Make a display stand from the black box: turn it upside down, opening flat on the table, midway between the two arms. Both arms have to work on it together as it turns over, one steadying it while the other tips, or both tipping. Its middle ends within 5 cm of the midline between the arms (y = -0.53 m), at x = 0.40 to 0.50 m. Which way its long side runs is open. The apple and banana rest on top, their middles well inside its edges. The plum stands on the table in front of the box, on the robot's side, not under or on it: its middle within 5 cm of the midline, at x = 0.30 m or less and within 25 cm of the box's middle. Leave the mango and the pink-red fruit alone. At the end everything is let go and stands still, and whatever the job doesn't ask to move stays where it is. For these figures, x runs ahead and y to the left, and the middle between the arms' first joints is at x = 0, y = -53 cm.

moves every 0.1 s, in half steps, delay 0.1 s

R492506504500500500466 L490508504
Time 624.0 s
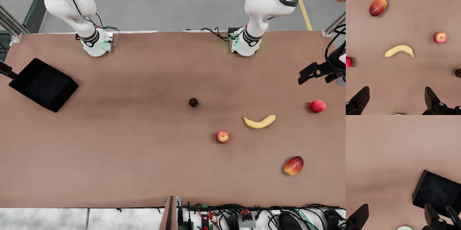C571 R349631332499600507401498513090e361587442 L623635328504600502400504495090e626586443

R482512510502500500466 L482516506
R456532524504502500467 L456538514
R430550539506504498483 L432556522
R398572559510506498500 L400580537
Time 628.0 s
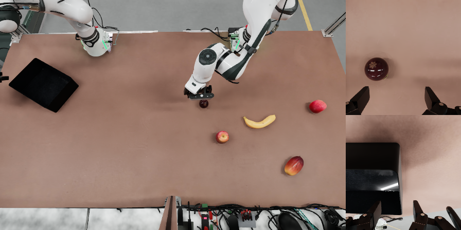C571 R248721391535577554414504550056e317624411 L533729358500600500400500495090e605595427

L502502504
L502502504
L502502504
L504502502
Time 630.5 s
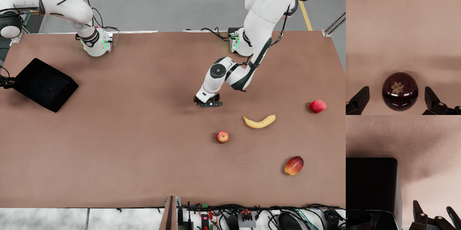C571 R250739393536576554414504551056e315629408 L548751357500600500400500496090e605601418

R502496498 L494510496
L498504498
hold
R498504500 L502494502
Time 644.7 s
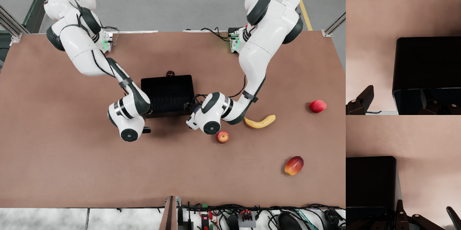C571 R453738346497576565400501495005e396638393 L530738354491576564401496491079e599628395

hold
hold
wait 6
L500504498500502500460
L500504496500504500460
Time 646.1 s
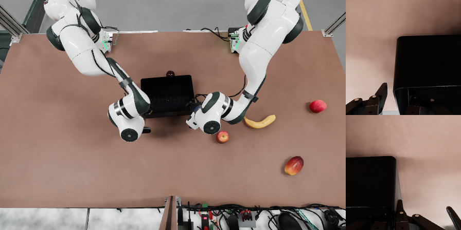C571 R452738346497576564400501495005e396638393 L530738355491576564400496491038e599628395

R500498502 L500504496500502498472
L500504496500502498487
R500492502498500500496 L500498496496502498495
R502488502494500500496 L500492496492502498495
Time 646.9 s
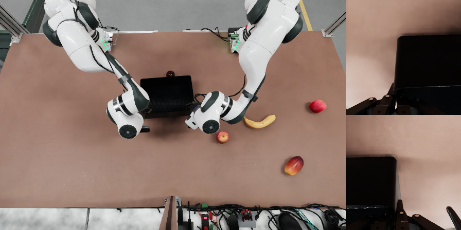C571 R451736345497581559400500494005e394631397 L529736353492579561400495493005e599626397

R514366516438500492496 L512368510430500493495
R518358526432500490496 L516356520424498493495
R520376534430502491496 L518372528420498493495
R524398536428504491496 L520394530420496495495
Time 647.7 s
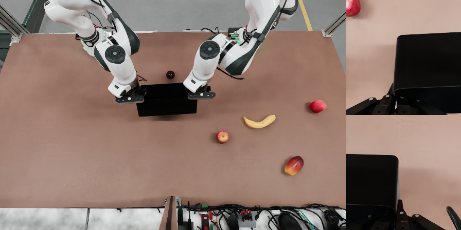C571 R451708344500600496401500489005e383592432 L530709350499600500400499498005e606593431

R526466520442506490496 L520468514434500502495
R526472518450506490496 L520472514442500504495
R528476512458506490496 L520474512450500504495
R526478506462506490496 L520476508456500504495
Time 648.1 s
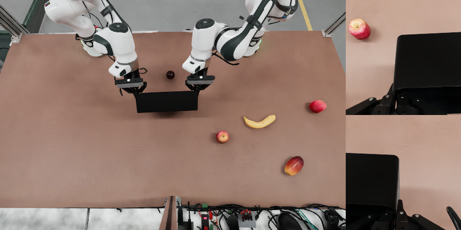C571 R451705346502592460401498490005e377587445 L530706351502593463400501500005e610588442

R526480500466506490496 L520478508460500504495
R526482498468506490496 L518478510462498506495
R524482496468506490496 L518480512464498506495
R524482496468506490496 L518480514464498506495
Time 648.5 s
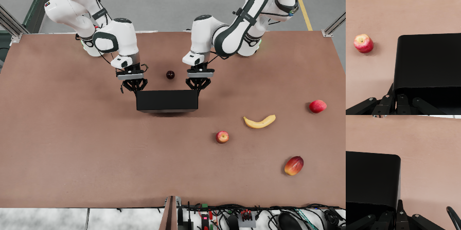C571 R452705347504583444401497490005e376587447 L531706350502584445400502500005e610587444

R524482496466506490496 L518480514462500506495
R526480494464508490496 L520480514462498504495
R528480494458508490496 L522484514456498502495
R530482492452508490496 L524488512454498502495
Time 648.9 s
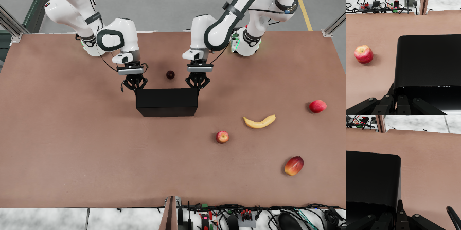C571 R452706348505572431401497490005e377587447 L530705350500572430400502501005e610587445

R530488492444506490496 L524494512446498502495
R530494492438506490496 L524504512442500502495
R530504492436506488496 L524514510440500502495
R530512494438506488496 L526522510440500502495
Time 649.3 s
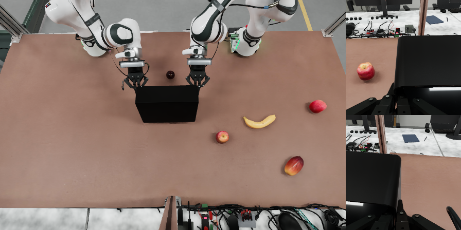C571 R452705349505549413400495492005e380587447 L531704350500549413400502502005e606588445

R532516492440504488496 L526526508442500502495
R532520492442504488496 L528530506444500502495
R532522492446504488496 L528530504450500500495
R532522494448502486495 L526532504454500500495
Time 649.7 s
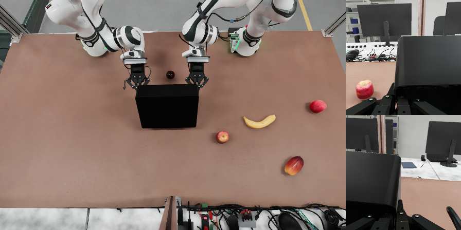C571 R452706349505523403400493494005e388591442 L531705350499522402400503501005e598593438

R530522492458502486496 L526528502462500500495
R530520490464502486496 L526526498470500500495
R530524486476502488496e556566436 L526530494482500500495e470546452
R530526484486502488496e540556440 L526530492490500500495e486536456
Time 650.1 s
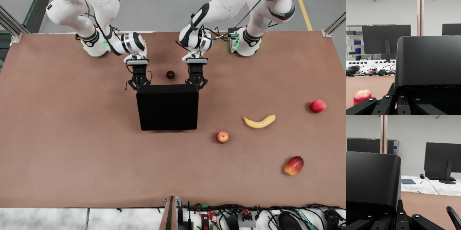C571 R453710350505501400400492495005e401599434 L531709352499500400400503501005e586603429

R528528484492502488496 L524534494
R528530486494502488496 L524534494
R526528488494502486496 L522530496
R526526490494502486496e516546446 L522528498e510522460
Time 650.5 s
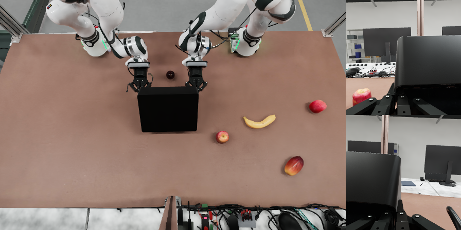C571 R453714350505497400400492495005e405605428 L532714351499495400400503501005e582609423

R526518490496502486496e510540452 L522520498e516514466
R526512488496502486496 L522514496
R524506486496504488496 L520506494
R524500488496504488496 L520500496
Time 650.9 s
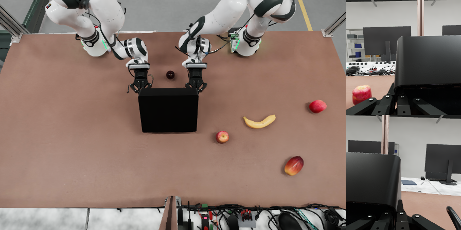C571 R453718350506497400400493495005e406608424 L532718351499495400400502501005e581613419

R522498490496504488496 L520496500
R520498492496504488496 L518496502
R516500492496504490496 L512498506
R510502492498504492496 L506498506
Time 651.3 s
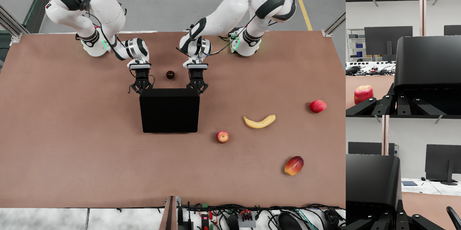C571 R455718350505496400400494495005e406609423 L534718350500495400400502500005e583613418

R504502490498502494496 L500496508
R500500492 L496496508
R498500494 L494496508
R498500496 L494496508
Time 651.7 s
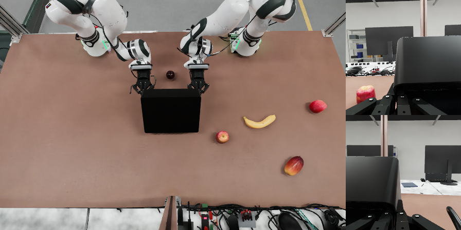C571 R457718349504494400400497496005e407611421 L535718350500495400400503500005e583613418

L494498506
L494498504
L494498502
L494498500
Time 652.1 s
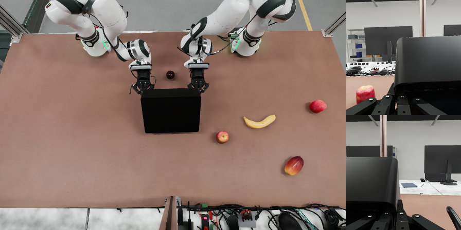C571 R456717348504494400400498496005e407611421 L535718351499495400400503501005e583612418

L494498500
L496500500
L496500500
L496500500
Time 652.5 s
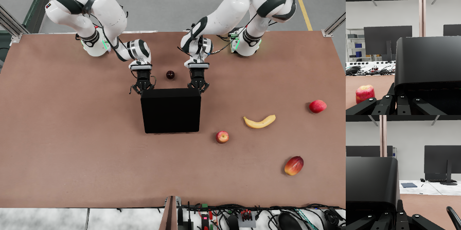C571 R456717348504494400400498496005e407611421 L535718351499495400400503501005e583612418

L496500500
L496500500
L496500500
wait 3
R500502502502500500540 L498498498500500500540
R502502504502500500540 L498498498500500500540
R502510514504500504540 L498506508502500496540
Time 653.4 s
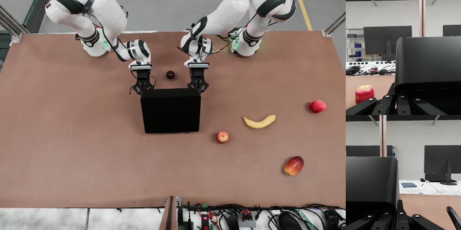C571 R456718348504495400400498496011e407611421 L534718351498495400400502502011e583612419

R498506520500502506527e494510482 L504518516504496492528e506516476
R496512534500504514515e496514478 L512534528508494486516e504524468
R494520546502506520500 L518544536510490478500
R490530552504508528500 L524558542514488468500
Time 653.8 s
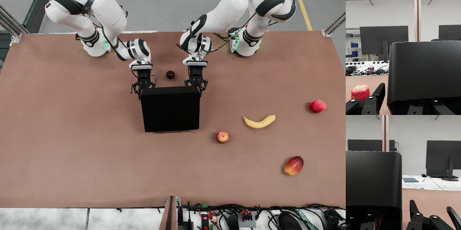C571 R457721351506500400400495494045e406611421 L531718355495496400400504504045e583612419

R486536554506510534500 L530566546516486460500
R482542554510510540500 L532572546520486454500e498536464
R482546552514510544500e506518484 L532576544522488452500e500532464
R482554548518508540500e502518482 L532584540526490458500
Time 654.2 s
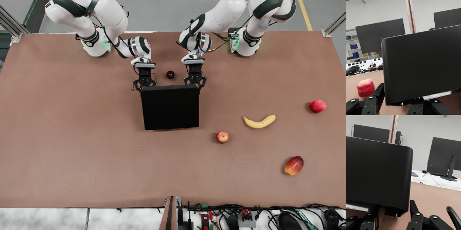C571 R458728358506506400403479492045e407612419 L530724362495503400402520505045e582613418

R480562544520508534500 L534592534530490464500
R478568536522510522500 L534596530532488474500
R478572532524510514500 L534596528532488482500
R480570530524510510500 L532592524532486488500
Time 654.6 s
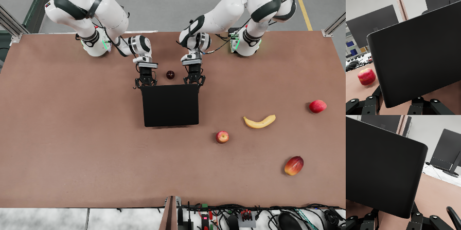C571 R459736364507517402407466488045e407614418 L530733367495514401406533510045e581615417

R480566526522512508500 L532590520530486490500
R482556520520512506500 L530582516528486492500
R486552516518512506500 L526574512526486492500
R488534518516512506500 L522556514524488492500
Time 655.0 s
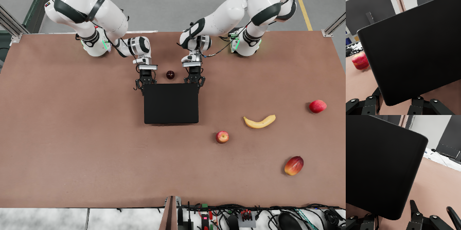C571 R457747368507531405408466482045e406615415 L532744371495528404407533514045e582617414

R492520522516512504500 L520540518524488492500
R492510532520512504500 L518530530528488492500
R492504540524512506500 L520522540532488492500
R488496544530510506500 L522516546538490492500
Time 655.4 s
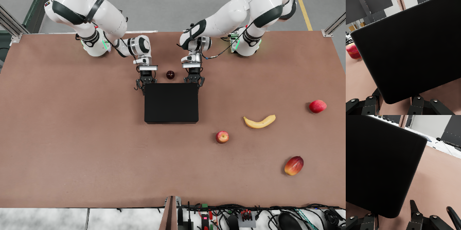C571 R457751372506539408408468480045e405616414 L531749374496536407407532517045e584617412

R486486548534510506500 L524506550542490494500
R482488558542508506500 L528498552546492494500
R478488566546506508500 L530492556550494494500
R477486570546506508500 L530490558552494494500
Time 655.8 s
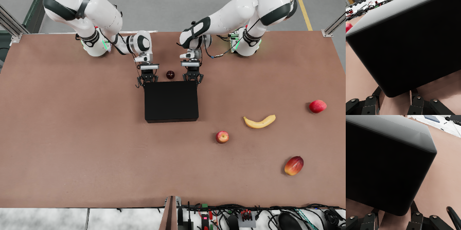C571 R459753380505558419408472474045e398610415 L530753383497557418407528523045e591613412

R474482568546506506500 L530488556552494494500
R476474558542506506500 L528482550546494494500
R478464546536508506500 L526476544542494494500
R480466526520508506500 L524478528528494496500
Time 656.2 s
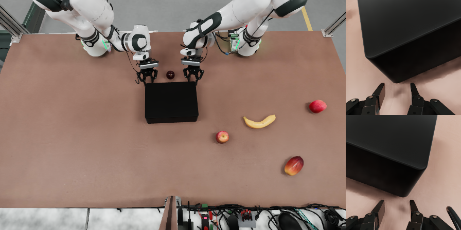C571 R458753390505578438408479466045e391603418 L531752392498576435407523530045e600605414

R482470510508508506500 L522484514516496496500e530474520
R482480504500508506500 L522490506508496496500
R484486504498508506500 L520494504506494494500
R486486502498508506500 L518494502504494494500
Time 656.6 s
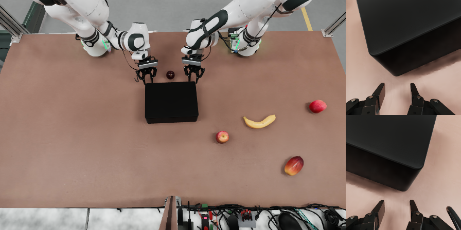C571 R457751392505582444408481465045e387600421 L532750395498581442407520532045e604602416

R488486498498508504500 L516494500504494496500
R488486496496508504500 L510492498
R488488492496506504500 L508494496
R490492494496504504500 L506496496
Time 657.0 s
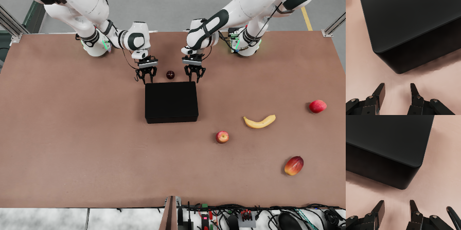C571 R457750393502583444408480467045e387599421 L533750395500582443407521530045e605601416

R494496496 L504500500
hold
hold
hold
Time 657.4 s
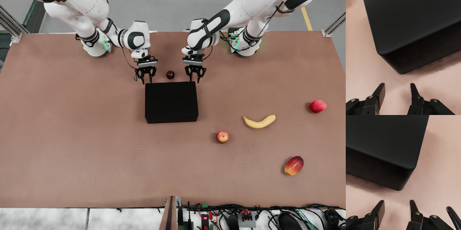C571 R455749392500582442408478468045e387599423 L534750395501582443407522530045e606601417

hold
hold
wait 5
R500498502502500502500 L502492500500500496529
R500492502502502506500 L504484502502500492529
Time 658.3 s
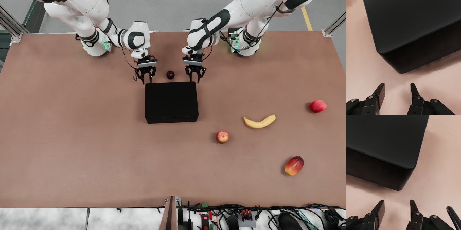C571 R455749392500582442408478468045e387599423 L534750395501582443407522530045e606601417

R496476502502504514500 L510460502504502482528
R496456500502506522500 L514438500506504474516
R496426498506508530500 L522410494508508466500
R494404496508510534500 L528390490510510462500
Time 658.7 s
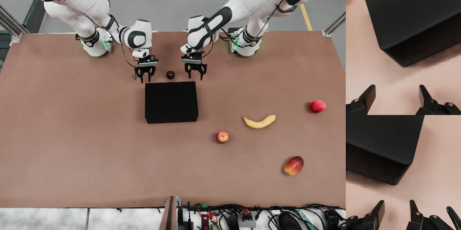C571 R453747395490584446409470471045e387597425 L536746398509585448410529531073e607598421

R490382494514512534500 L540388482512510462500
R484370492518514534500 L548392474512510464500
R478366488524514526500 L556416462512510468500e519454624
R486402482514510514500 L558438456508508474500e534476554
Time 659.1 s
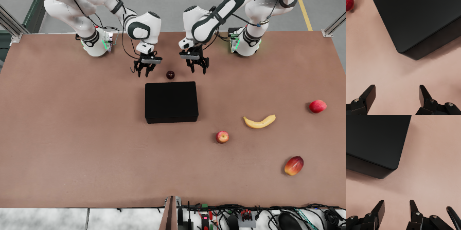C571 R449733397469585458415456473045e385592435 L540731400523588457417540539073e612590436

R482402476516510510500 L574446447514508474500
R460414466522512504500 L599464429530510472500
R444412452528514498500 L617474413548510472500
R419432415528512484500 L625488397562510482500
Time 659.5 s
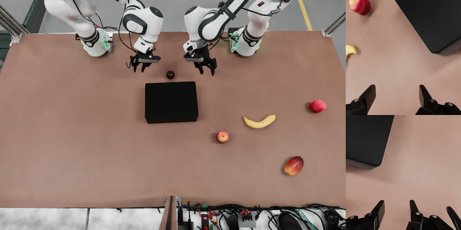C571 R446722398461588472416454472045e382588447 L551724392535584458427553544073e615587442

R401454391526510470500 L627496389570510489500
R395482383522508456500 L627504389570512501500
R393504387520506448500 L625508389566514510500
R411514407512502448500 L625510389558518520500
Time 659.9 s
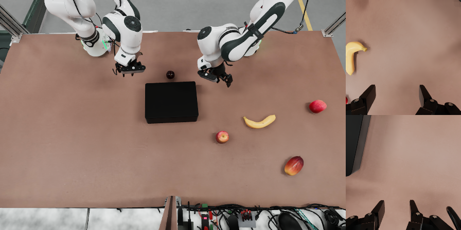C571 R430715385473596495408473470045e380586462 L576723374544588483438544565073e633591429

R431516426506500454500 L625510385552520526500
R458510450500500466500 L627512379542524532500
R476504466498498476500 L629512375534526534500
R494498480496498486500 L631514373524528538500e646586481
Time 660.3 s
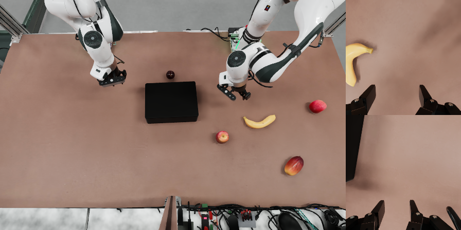C571 R418718374496600502405497470045e376585461 L597725357535594503442519580073e652598423

R502496488496498492500 L633518373518530542500
R506496492494500496500 L633520373508532542500
R506496492 L631522369498532544500
R504496492 L615524381492530540500
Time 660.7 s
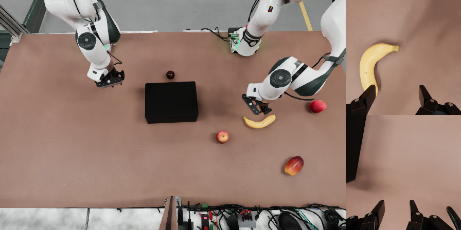C571 R418718373499600502405500469045e376585461 L619725339519598508454501589073e668607424

R502494492 L601526393488528536500
R500494494 L569526419488522526500e574576501
R498496496 L548524440490516518500e554562498
R498496498 L524520462494510510500
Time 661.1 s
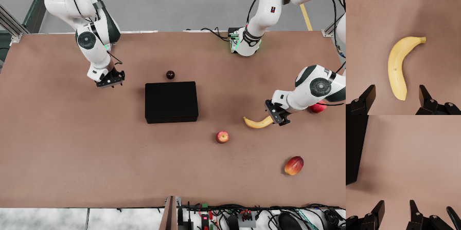C571 R418718372500600501405501469045e375585461 L634726326504600502465499594073e680615426

L514516476496506504500
L510514484
L510516486
L510516486
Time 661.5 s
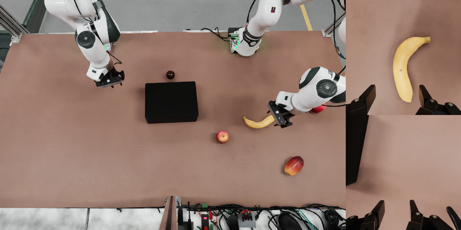C571 R418717372501600500405501470045e375585462 L635727323500600500468500595073e682617427

L510516486
L506516490
L502514492
L500512496
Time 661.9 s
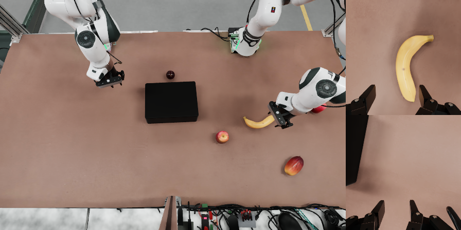C571 R418717372501600500405500470045e375585462 L637728322501600499469502595073e683619426

L500506500
hold
L502496502
L502494502
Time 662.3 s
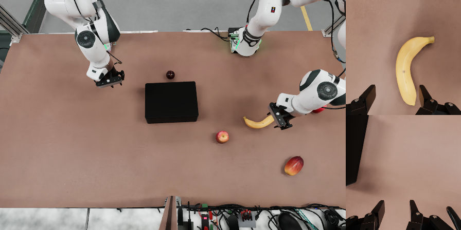C571 R418717372501600500405500470045e375585462 L636729322498600499469500595073e685622426

L504494502
L504494502
L506496502
L506496502
L504496502
L504496502
L502506504
L498516506
L490544508500498496500
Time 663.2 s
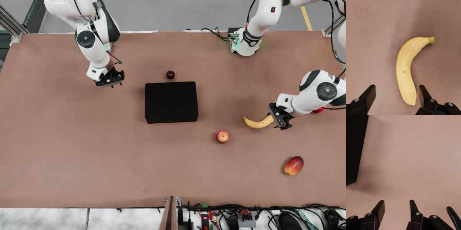C571 R418717372501600500405500470045e375585462 L636729321499600499469500595073e685622425

L482574512500496498500
L480600510500494500500
L476614508500494502500
L478606504498494504500
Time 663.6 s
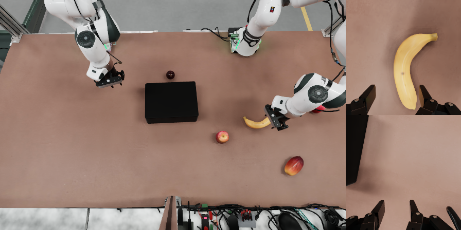C571 R418717372501600500405500470045e375585462 L637738323503600500470501595073e684623422

L476594500498494508500
L474574498498494510500
L476560496498494510500e508536480
L476542494498494510500e506528484
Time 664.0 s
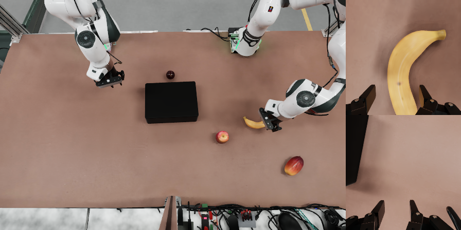C571 R418717372501600500405500470045e375585462 L636749324504600501470501595073e683627418

L478530492498494508500
L478520492498494508500
L478518492498494508500
L480518494498494508500
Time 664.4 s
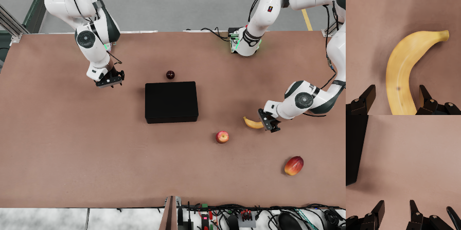C571 R418717372501600500405500470045e375585462 L636752324504600501470500595073e683628417

L480518496498494508500
L482518496498496508500
L486514498498498506500
L492508498
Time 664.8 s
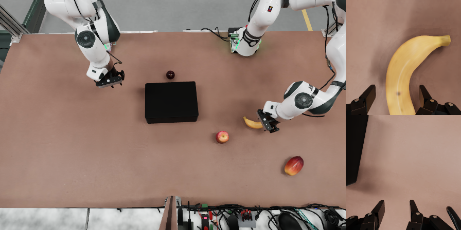C571 R418717372501600500405500470045e375585462 L635753323502600500468500595073e683629417

L496502498
hold
L504496498
L504494500
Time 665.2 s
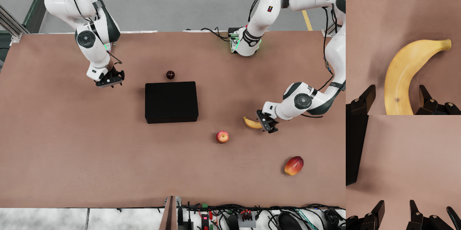C571 R418717372501600500405500470045e375585462 L633755323499600500467500595073e684631416

L502496502
L502496502
L502496502
L502496502
L502496502
L502496502
L502496502500500498460
L502496504500500498460
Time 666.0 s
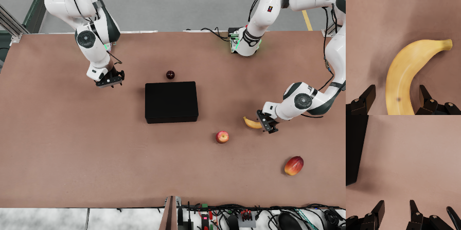C571 R418717372501600500405500470045e375585462 L633754322500600499468500595073e684631416

L502496504502500498460
L504496504502500498460
L504484504502500498460
L504472504502500498463
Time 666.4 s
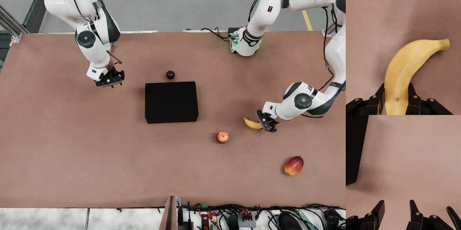C571 R418717372500600500405500470045e375585462 L633754322499600499468501595037e684630417

L504436506502500498464
L506402508502498498464
L502360514
L498332522
